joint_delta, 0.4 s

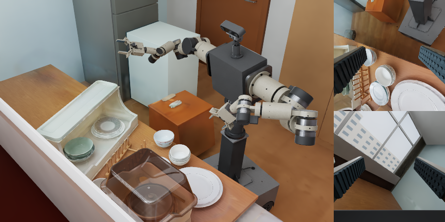R joints 113 -25 67 106 -66 -34 -93, 544 -604 394, 94 -6 33, -25 -77 59, 76. L joints -53 44 33 -103 32 -61 -64, 376 218 242, -6 -60 -80, -45 73 -52, 76. Base. Head 0 32. Camera 1316 1284 1271, -43 -71 -56, -86 52 0

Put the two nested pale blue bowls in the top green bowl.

B519506499 E500500
